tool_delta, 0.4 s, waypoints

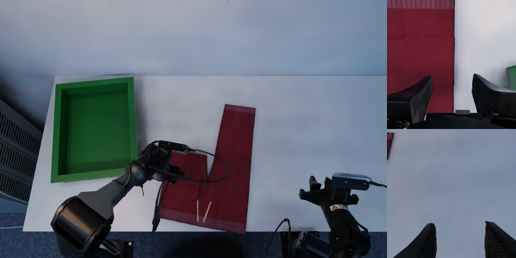R 357 863 176, 7 70 71, 99 0 -10, 34. L -98 993 217, 0 100 -1, -98 0 19, 49. Camera 1063, 0 93 36, 100 0 0

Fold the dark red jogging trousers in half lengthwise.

R500500500500500500501 L501501546501499500501
